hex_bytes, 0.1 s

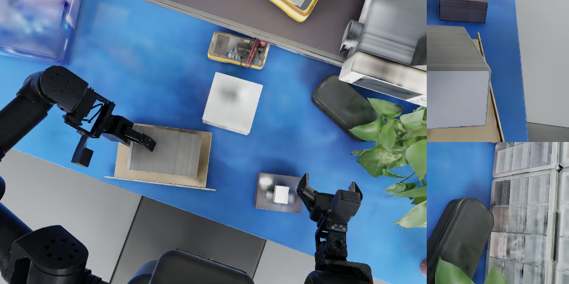R 284 1033 -21, 16 61 78, 98 -1 -19, 107. L -184 1146 59, 67 62 -42, -64 76 9, 76. Camera 1279, 0 100 6, 100 0 0

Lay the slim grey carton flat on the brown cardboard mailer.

8008008008008008000007F286882480A7FD7FA452
